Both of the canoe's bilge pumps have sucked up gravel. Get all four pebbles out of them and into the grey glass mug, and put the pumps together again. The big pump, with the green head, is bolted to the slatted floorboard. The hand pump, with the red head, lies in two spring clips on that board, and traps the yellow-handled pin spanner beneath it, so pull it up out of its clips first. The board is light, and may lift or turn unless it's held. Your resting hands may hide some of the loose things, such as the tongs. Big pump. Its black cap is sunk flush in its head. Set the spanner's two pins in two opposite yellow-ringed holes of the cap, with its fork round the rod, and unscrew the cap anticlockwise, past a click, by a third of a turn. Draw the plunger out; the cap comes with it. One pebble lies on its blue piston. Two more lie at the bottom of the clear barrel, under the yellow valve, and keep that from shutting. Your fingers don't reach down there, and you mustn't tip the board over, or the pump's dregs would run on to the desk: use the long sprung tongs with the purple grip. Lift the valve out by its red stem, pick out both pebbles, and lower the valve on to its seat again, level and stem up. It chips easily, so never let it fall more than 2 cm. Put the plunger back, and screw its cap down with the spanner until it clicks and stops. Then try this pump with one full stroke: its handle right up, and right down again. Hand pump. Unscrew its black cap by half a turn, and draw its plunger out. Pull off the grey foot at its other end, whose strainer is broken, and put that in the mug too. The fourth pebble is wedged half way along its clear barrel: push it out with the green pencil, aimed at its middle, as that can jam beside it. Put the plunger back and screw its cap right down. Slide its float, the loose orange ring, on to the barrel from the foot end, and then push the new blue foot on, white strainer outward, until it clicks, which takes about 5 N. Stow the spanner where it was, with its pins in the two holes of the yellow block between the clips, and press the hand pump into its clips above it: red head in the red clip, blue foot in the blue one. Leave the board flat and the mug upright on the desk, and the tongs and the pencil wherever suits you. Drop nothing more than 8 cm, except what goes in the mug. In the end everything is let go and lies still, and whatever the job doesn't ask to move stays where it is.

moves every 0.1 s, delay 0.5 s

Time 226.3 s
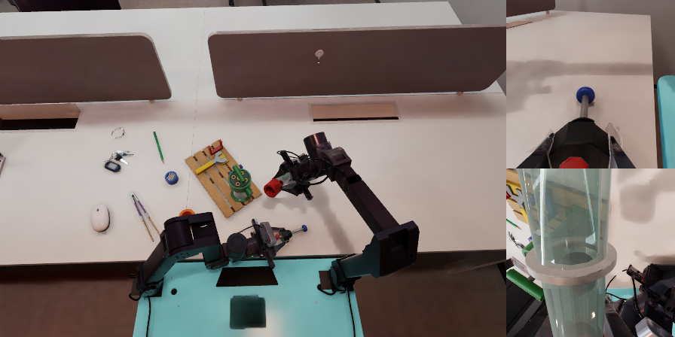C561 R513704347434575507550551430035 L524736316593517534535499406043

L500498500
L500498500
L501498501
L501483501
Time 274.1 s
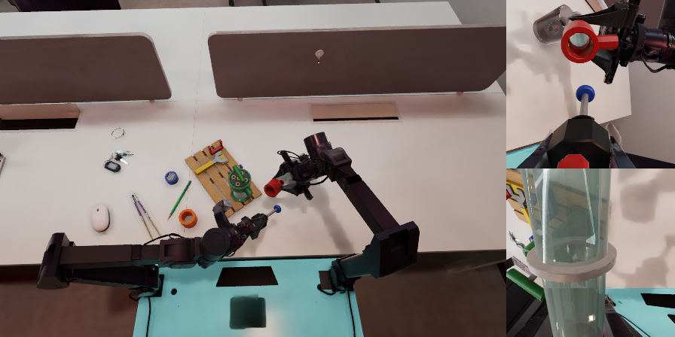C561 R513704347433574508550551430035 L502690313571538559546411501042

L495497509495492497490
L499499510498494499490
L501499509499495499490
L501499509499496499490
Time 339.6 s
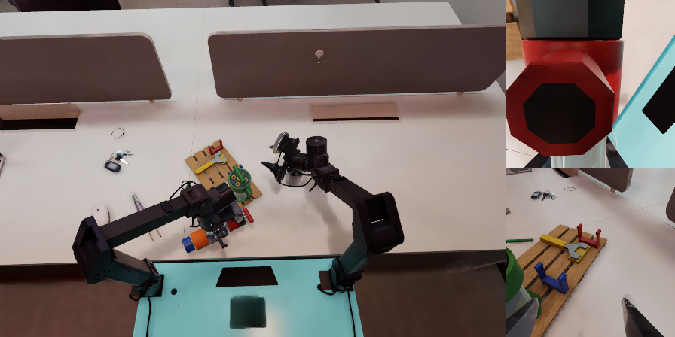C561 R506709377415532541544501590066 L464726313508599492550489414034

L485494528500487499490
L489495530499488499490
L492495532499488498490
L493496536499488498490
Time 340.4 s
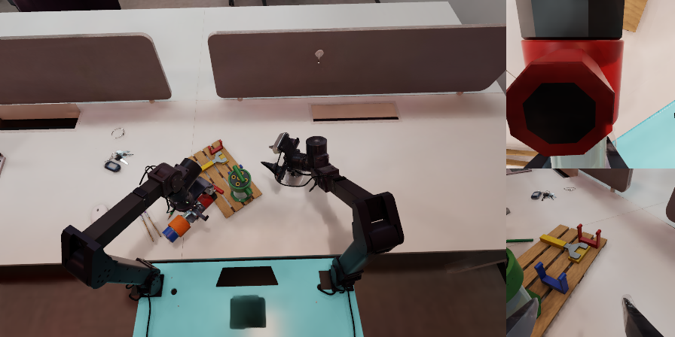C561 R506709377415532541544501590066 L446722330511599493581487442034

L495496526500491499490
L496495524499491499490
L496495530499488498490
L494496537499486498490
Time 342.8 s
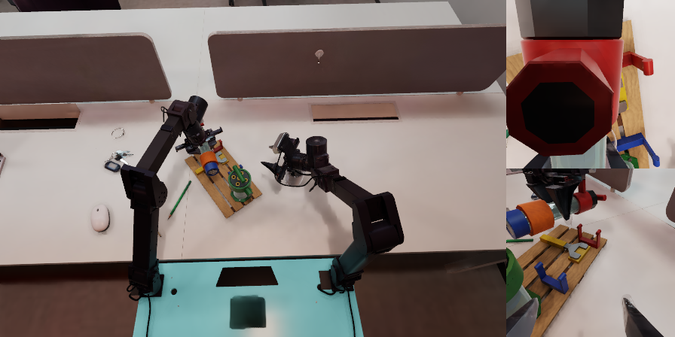C561 R506709377415532541544501590066 L454722389513599509592484537034

L505499505503494501490
L502501504503495502490
L502502505503496502490
L503503505503496502490
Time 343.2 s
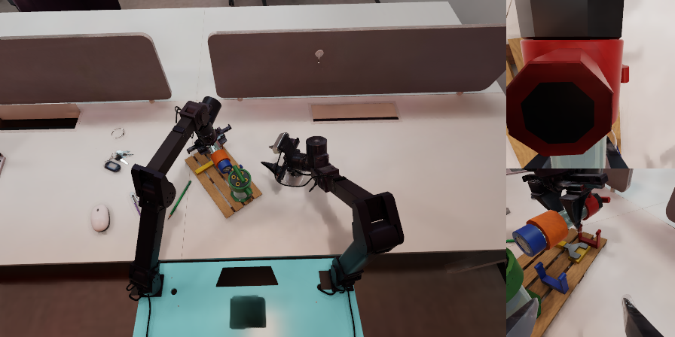C561 R506709377415532541544501590066 L461723391509599513585485550034

L505502504503497501490
L505501505504497501490
L502500505504497501490
L500498504503498501490
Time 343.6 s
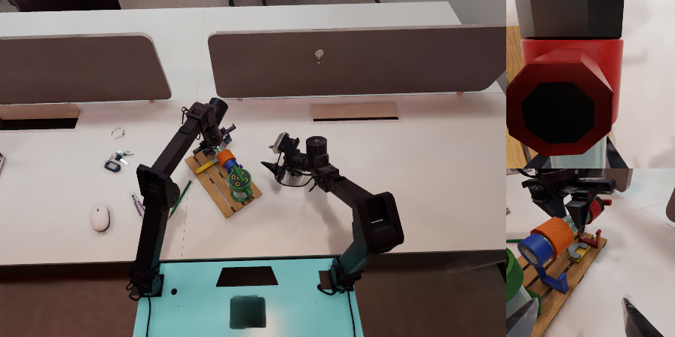C561 R506709377415532541544501590066 L464724391508599515582486555034

L499496504503499501490
L499495504503500501490
L499495504503500501490
L499495504503499501490
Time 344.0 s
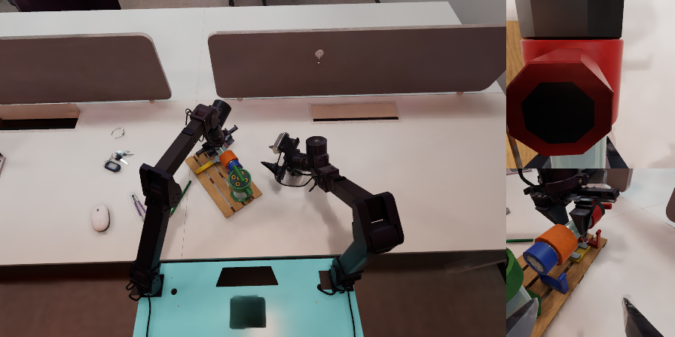C561 R506709377415532541544501590066 L466727392507599515581486558034

L499495504503499501490
L499495504503500501490
L499495504503500501490
L499495504503500501490
L499495504503499501490
L499495504503499501490
L499495504503500501490
L499495504503500501490
L499498506506499502490
L499502508508499503490
L500503508508499502490
L500500508507499501490
L498501507505499501490
L498504507505499501490
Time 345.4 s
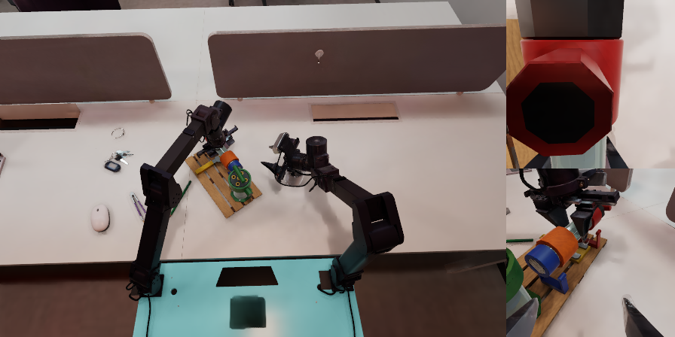C561 R506709377415532541544501590066 L466728392505599516580486558034

L498508507505499501490
L498510506504500502490
L497510505503500502490
L498509506504500502490
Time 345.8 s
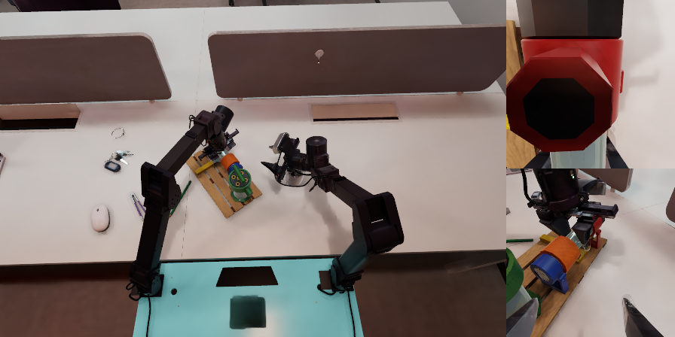C561 R506709377415532541544501590066 L466732392504598518580486558034

L498505506503500501490
L498506506503499501490
L499509506503500501490
L499511506503500502490
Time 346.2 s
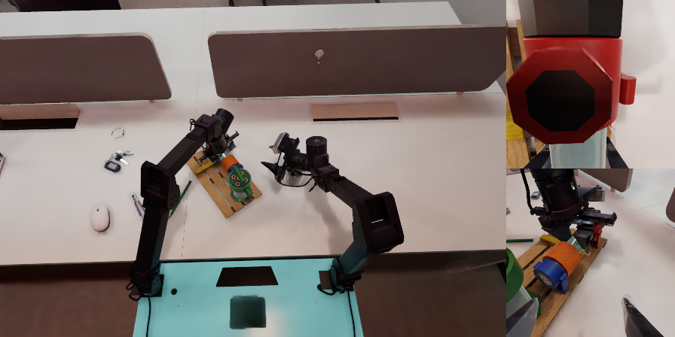C561 R506709377415532541544501590066 L466736392504598520580485558034

L499511506503500502490
L499510506503500502490
L499510506503500502490
L499510506
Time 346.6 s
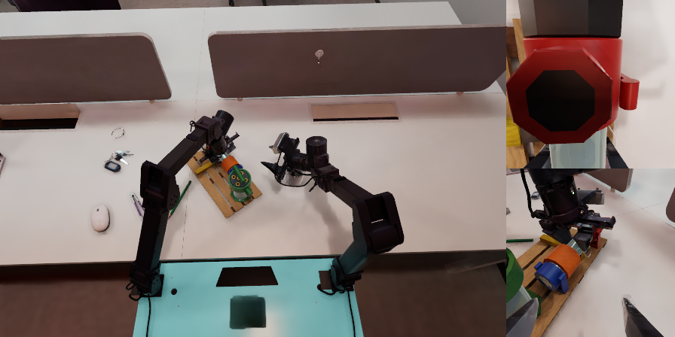C561 R506709377415532541544501590066 L466737392504598521580484558034

L499506507
L498501507
L498501506
L499502506
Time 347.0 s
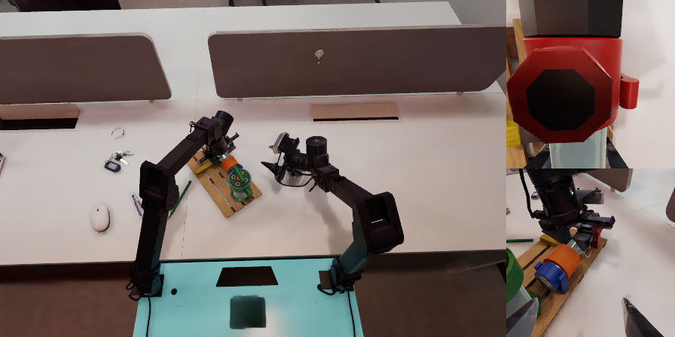C561 R506709377415532541544501590066 L466737392505598522580484558034

L499502506
L499502506
L498502506
L498502506
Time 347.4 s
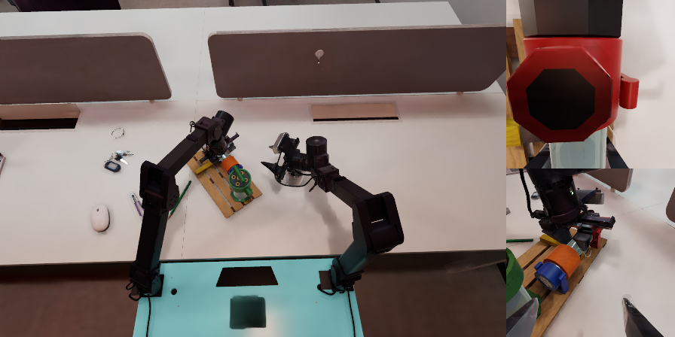C561 R506709377415532541544501590066 L466737392504598521580484558034

L499502506
L499502506
L498502506
L498502506
L499502506
L499502506
L498502506
L498502506502499501527
L498502506502499501527
L499503505502500502522
L496504500500500503505
L495505499500500503500
L495505499500500503500
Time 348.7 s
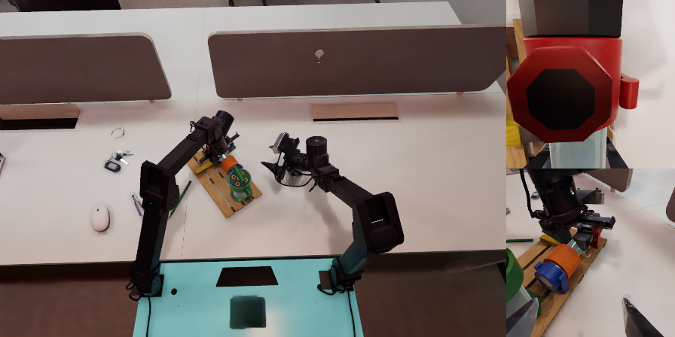C561 R506709377415532541544501590066 L466737393504598521580484558036

L495505500500500503500
L495505499500500503500
L495505499500499503500
L494488495500499503500
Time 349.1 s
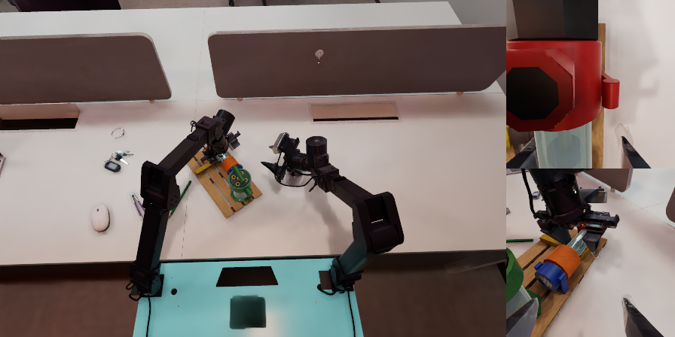C561 R506709377415532541544501590066 L468736394506597523580482557059

L493472492499499503500
L490461484
L487456481
L484461477
L483466474
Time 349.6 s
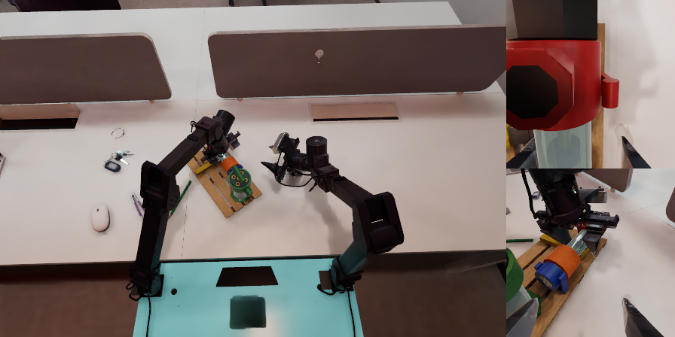C561 R506709377415532541544501590066 L468736394505597523580482557059

L488480483
L493491493
L496499499
L497498500
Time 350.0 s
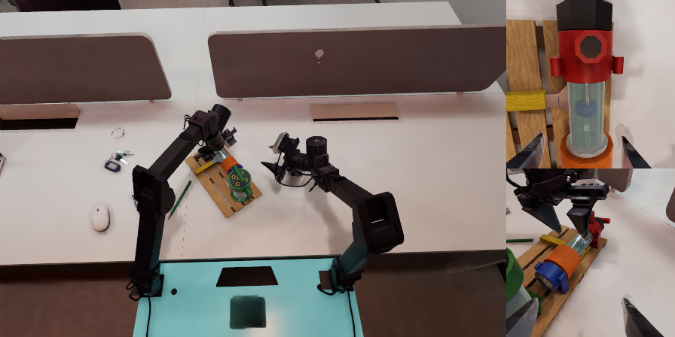C561 R506709377415532541544501590066 L464722387504597522580483558059

L497498501
L497498501
L497497501
L497498501
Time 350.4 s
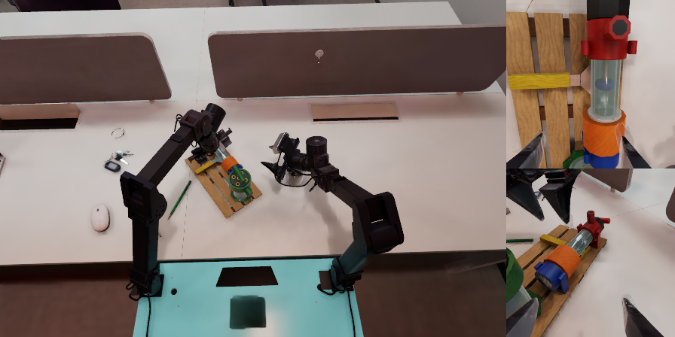C561 R506709377415532541544501590066 L462717383504598522580484558059

L497498501
L497498501
L497498501
L497498501
L498497501
L497498501
L498498500
L499498500
L498498500
L499498500
L498498500
L498497501
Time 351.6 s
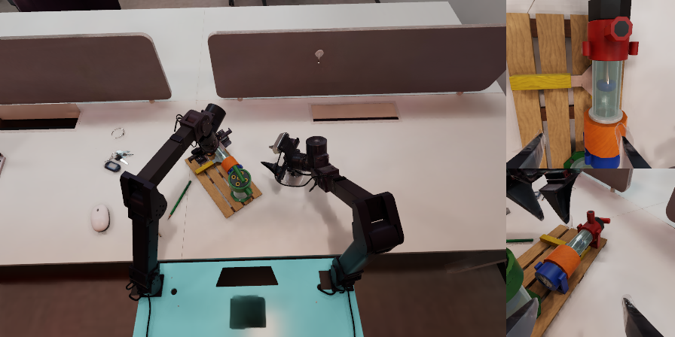C561 R506709377415532541544501590066 L461717383504598522580484558059

L499497501
L499497501
L498498500
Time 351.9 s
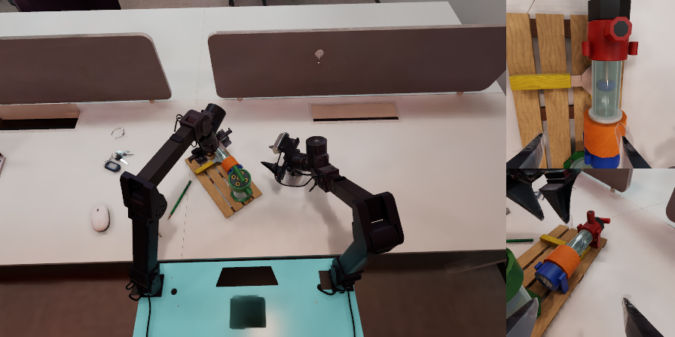C561 R506709377415532541544501590066 L461717383504597522580484558059

done
